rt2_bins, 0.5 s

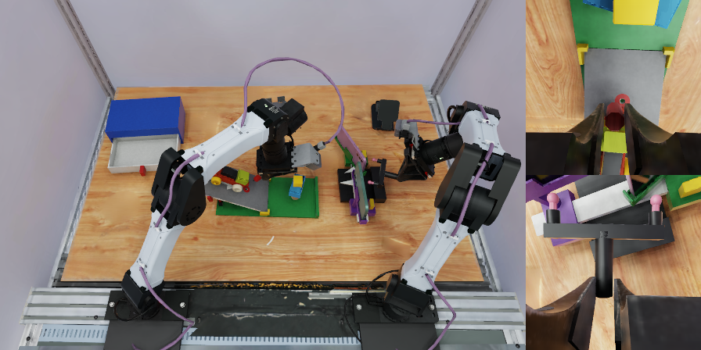R 325 -350 112, 8 70 -71, 94 -30 -18, 16. L 326 9 114, 3 -13 -99, -100 2 -3, 15. Camera -196 -4 958, 52 2 -85, 1 -100 -2

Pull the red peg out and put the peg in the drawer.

0 128 128 128 128 128 128 255 127 124 141 121 121 127 255
